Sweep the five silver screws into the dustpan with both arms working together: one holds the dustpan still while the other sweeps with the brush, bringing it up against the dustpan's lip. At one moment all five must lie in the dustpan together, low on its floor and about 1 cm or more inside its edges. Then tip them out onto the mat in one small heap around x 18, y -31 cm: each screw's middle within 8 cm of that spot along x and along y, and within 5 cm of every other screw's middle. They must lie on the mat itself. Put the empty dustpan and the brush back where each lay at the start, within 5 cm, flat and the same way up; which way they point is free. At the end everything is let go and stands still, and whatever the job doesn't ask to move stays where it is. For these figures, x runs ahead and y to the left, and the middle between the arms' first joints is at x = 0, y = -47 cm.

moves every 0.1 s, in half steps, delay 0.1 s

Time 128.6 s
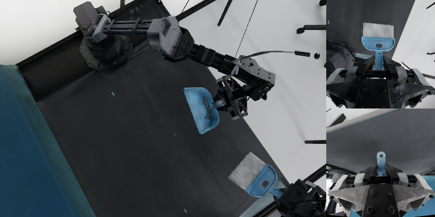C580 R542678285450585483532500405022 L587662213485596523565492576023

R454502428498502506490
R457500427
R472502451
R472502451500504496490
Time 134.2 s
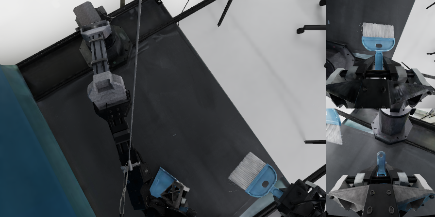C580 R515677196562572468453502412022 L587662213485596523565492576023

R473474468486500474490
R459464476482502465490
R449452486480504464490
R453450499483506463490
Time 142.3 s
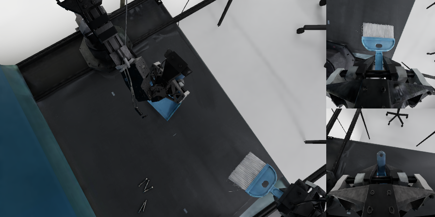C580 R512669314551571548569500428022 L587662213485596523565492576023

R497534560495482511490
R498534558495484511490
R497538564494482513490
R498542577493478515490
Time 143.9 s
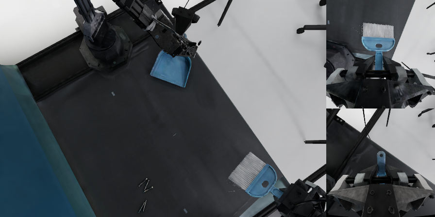C580 R515685353521586546592498461022 L587662213485596523565492576023

R491542511499498509490
R490536508502498508490
R488536504502500508490
R489536502502500508490
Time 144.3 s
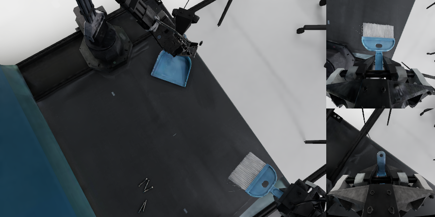C580 R515688355520587545593498463022 L587662213485596523565492576023

R487538501502500508490
R488536504502500508490
R486532503502500508490
R486528503502500508490
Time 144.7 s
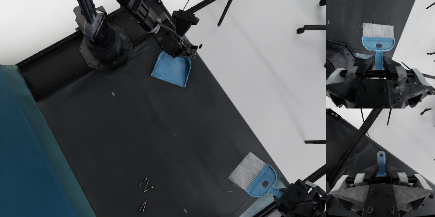C580 R515691355520587545593498463022 L587662213485596523565492576023

R487524501502500508490
R487522501502500508490
R487522501502500508490
R487522501500500507490
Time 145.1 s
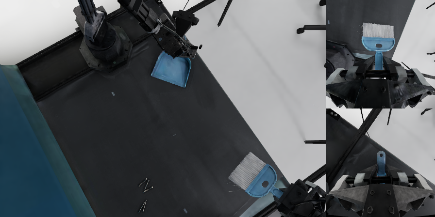C580 R515691355519587545593499463022 L587662213485596523565492576023

R490516501
R493510500
R494506501
R496504500
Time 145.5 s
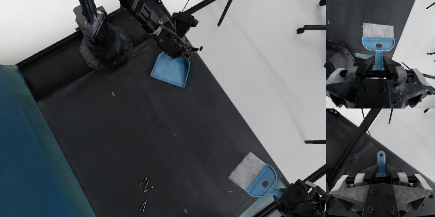C580 R514694355517587545593501463022 L587662213485596523565492576023

hold
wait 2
R500500500500502500530 L479484510500486500490
R500500500500500500530 L454470523500472500490
R501500498500502500524 L456468524503472499490
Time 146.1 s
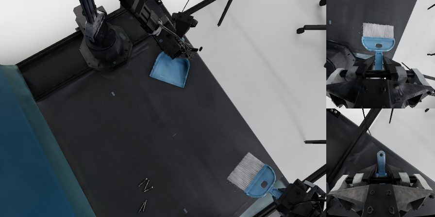C580 R513694355517588545593501463036 L585662213483596521562493578023

R500500500500500500506 L450470530504466498490
L443474533504462498490
R500468496 L433480538503456499490
R497440491 L431486537503456499490
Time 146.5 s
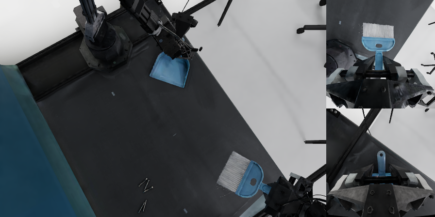C580 R513694355516588546593502463051 L575658218479596518544493590023

R502442489 L454492527503470499490
R506434483 L453496529503472499490
R506424480 L448498533502466501490
R509434482 L454498527502472501490
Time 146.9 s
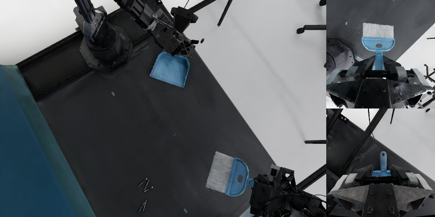C580 R511685354515587546593504463051 L565657222476596513524493597023

R507432481 L451498528502470501490
R506424480 L446500532503466499490
R509434479 L454498527504472500490
R510460485 L448500529503468502490
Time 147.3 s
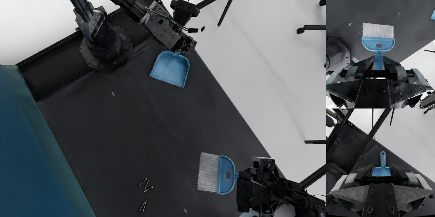C580 R510674352515587546593504463051 L556658226473596508505493600023

R511480490 L441502536502464501490
R512488493 L429504540502456501490
R512488493 L422504540502454501490
R510490495 L424506541503454502490
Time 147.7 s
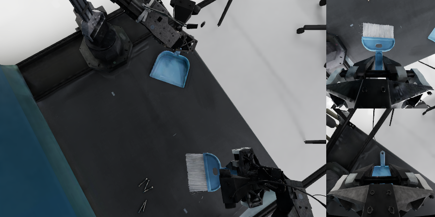C580 R511671351515587546593503463051 L546660232472596502482493598023

R507494497 L425506540503456502490
R504498498 L426508538502456501490
L423508539502454501490
L423508539502454501490
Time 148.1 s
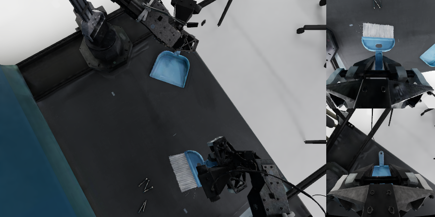C580 R512670351517588545593502463051 L533662238472596494456493590023

L423508539502456501490
L424510537502456501490
L426512538503454502490
L426512538503454502490
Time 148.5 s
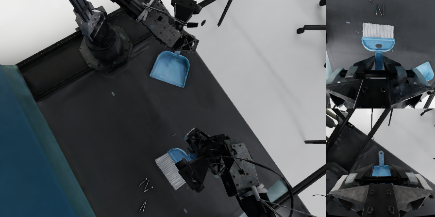C580 R512670351517588545593502463051 L520666244474595485433493574023

L425510540503454502490
L449502527503470499490
L449502524503472499490
L442504532503466502490
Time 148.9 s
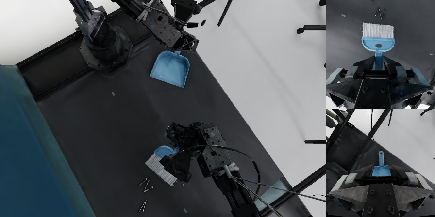C580 R512670351517588545593502463051 L509670249478595479418493557023

L454500523503472502490
L453500522503472502490
L453502525503472502490
L453502525503472502490
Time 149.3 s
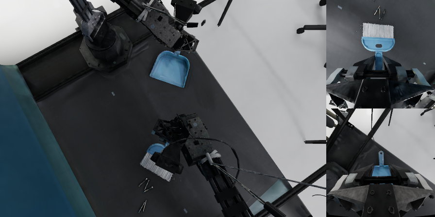C580 R512670351517588545593502463051 L501673254481595475409493542023

L457500520504476500490
L465496518504480500490
L471494515503484502490
L478492512503486502490
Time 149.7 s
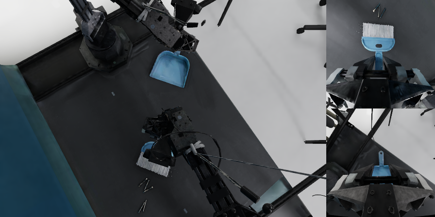C580 R512670351517588545593502463051 L494676257485595472405493529023

L481490511504488500490
L480488509504490500490
L480488509503490502490
L480488509503488502490
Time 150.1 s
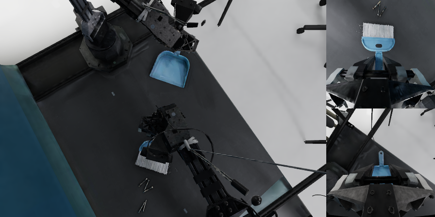C580 R512670351517588545593502463051 L492678258486595471403493524023

L485488509503490502490
L488482507506494502490
L492480505506496502490
L493478503505498503490
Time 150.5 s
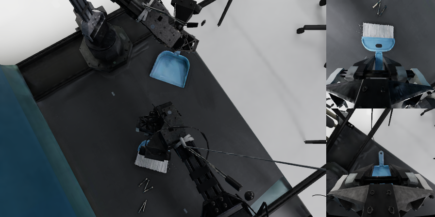C580 R512670351517588545593502463051 L490679259487595470402493520023

L493478503505498503490
L493478503
L495480504
L495480504
L496482502
L499486502
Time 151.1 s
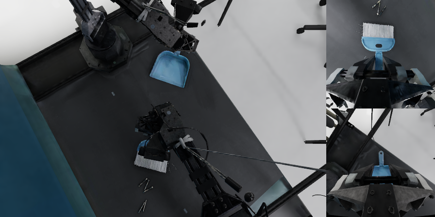C580 R512670351517588545593502463051 L489678259487595471402492519023

L500492500
hold
hold
hold
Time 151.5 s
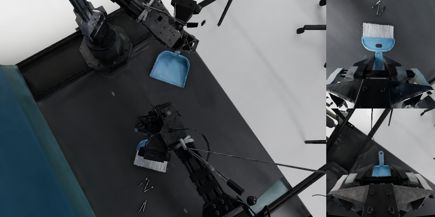C580 R512670351517588545593502463051 L489677259487595472402492519023

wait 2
L499514490506500499490
L495526478511500498490
L493530467519500493490
L492530461524500492490
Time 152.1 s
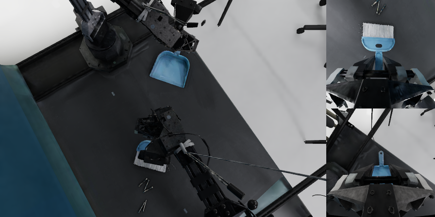C580 R512670351517588545593502463051 L489678258487597477402491518023

L490520456520500494490
L492518450513500494490
L489520443505498496490
L489520443
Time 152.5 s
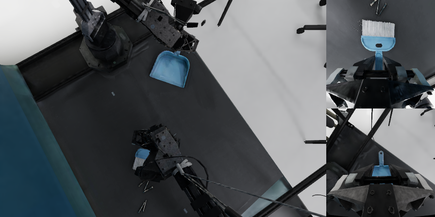C580 R512670351517588545593502463051 L487679251489599490402491517023

L494516446499500497490
L495514449
L495514449500502496490
L493514448
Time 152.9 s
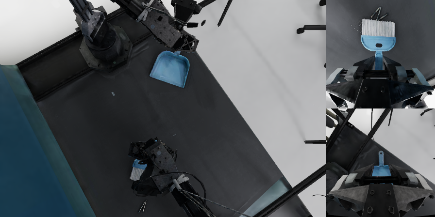C580 R512670351517588545593502463051 L485679243489599491402491516023

L494516446503502495490
L494516446505500496490
L496516447506500494490
L494516446505500496490
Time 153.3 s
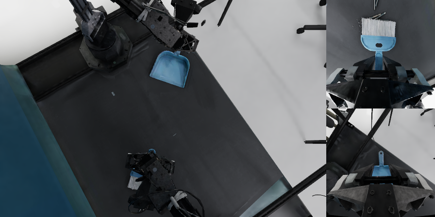C580 R512670351517588545593502463051 L483679235490599495402491516023

L498520463
L504524479
L508524491498502496490
L509524494496504495490
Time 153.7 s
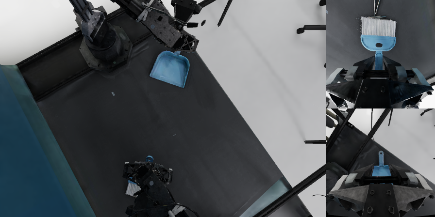C580 R512670351517588545593502463051 L482679230490599498402490515023

L511496505496502495490
L514468516496502495490
L517464547489508498490
L523476572483514504490
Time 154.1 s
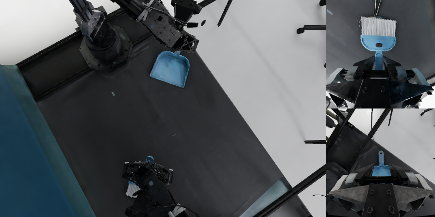C580 R512670351517588545593502463051 L482675231491600496402492515023

L526494581478518505490
L528512582476518504490
L525522580475516503490
L522526576475514503490
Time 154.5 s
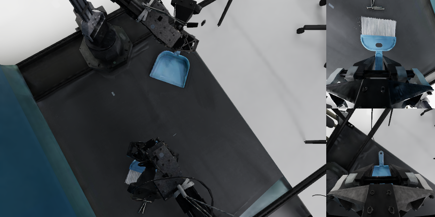C580 R512670351517588545593502463051 L485670244487598487404490525023

L523542572476514504490
L522558569478512505490
L521566563478512505490
L521566563478512505490
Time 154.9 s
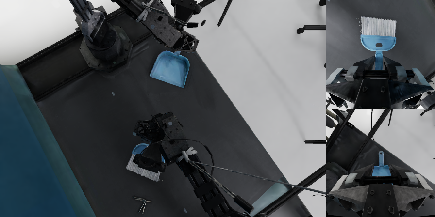C580 R512670351517588545593502463051 L488675256482596476406490532023

L522566566480512506490
L521562563480510506490
L519560552482510505490
L517556540483508504490
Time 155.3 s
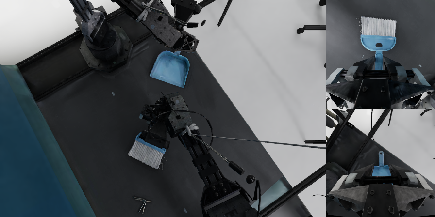C580 R512670351517588545593502463051 L491683267477592468408491538023

L514550533488508504490
L510540521489506502490
L509536513492506502490
L509538508493506500490
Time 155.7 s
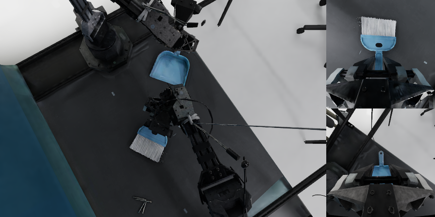C580 R512670351517588545593502463051 L492688273474589464409490541023

L507538507496504500490
L508536505496504500490
L508530505496504500490
L508528505
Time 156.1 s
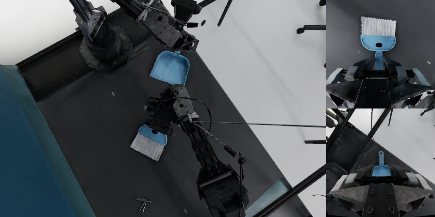C580 R512670351517588545593502463051 L492692273474589463409490541023

L509530504
L509532504
L508532503
L507528500
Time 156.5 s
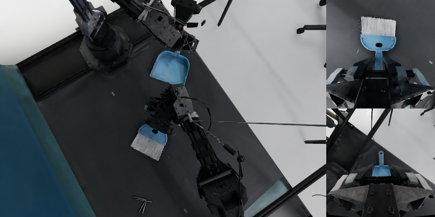C580 R512670351517588545593502463051 L492694274473589462410491542023

L509524501
L507524500
L508522498
L508522498
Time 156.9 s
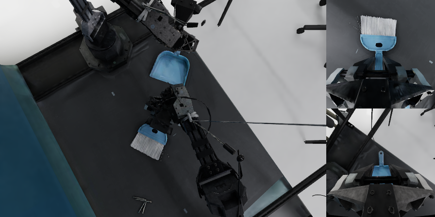C580 R512670351517588545593502463051 L492694274473589463410490542023

L508518498
L506514499
L506508499
L506504499
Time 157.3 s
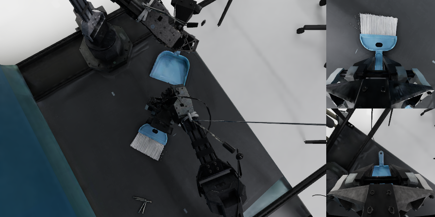C580 R512670351517588545593502463051 L492696274473588462410490543023

hold
hold
L503502499498502499530
L503504499498502499530
L504504498498500499524
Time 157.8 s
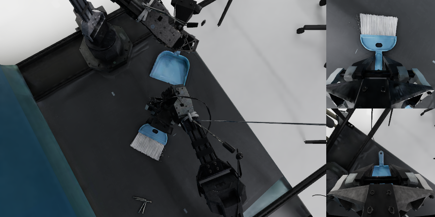C580 R512670351517588545593502463051 L492696274472588462410490543037

L506504499498500499506
L506506499
L506504499
L506504499
L506504499
L506504499
L511474498
L517440496
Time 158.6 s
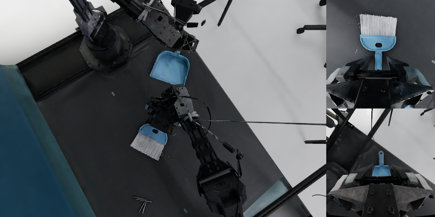C580 R512670351517588545593502463051 L492696274472588462410490543051

L519412493
L518390495
L515382495
L517384492
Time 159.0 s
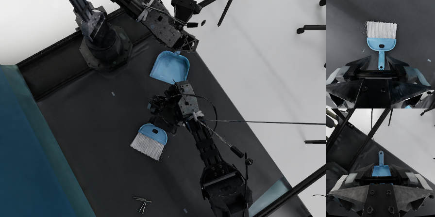C580 R512670351517588545593502463051 L496686273474588460410492543052

L510416495
L503446502506502502500
L498466503
L495470504
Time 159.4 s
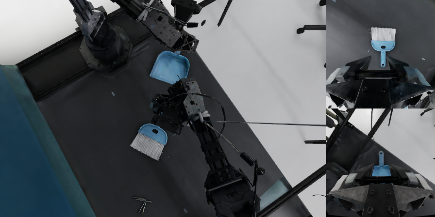C580 R512670351517588545593502463051 L498677272474588459410493543052

L495472504
L495470504
L496476502
L498484503
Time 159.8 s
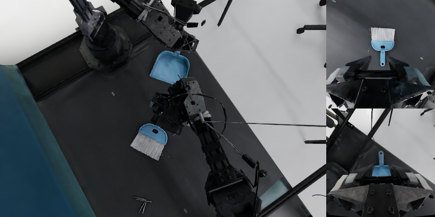C580 R512670351517588545593502463051 L498675272473588461410492544052

L497492501
hold
hold
hold
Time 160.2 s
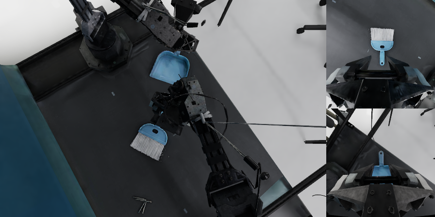C580 R512670351517588545593502463051 L498673272473588462410491544052

hold
hold
hold
hold
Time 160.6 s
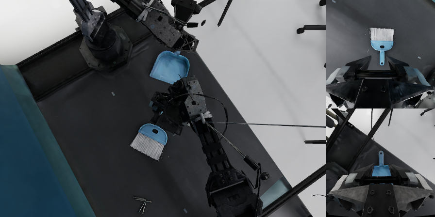C580 R512670351517588545593502463051 L498673272473588462410491544052

hold
hold
hold
hold
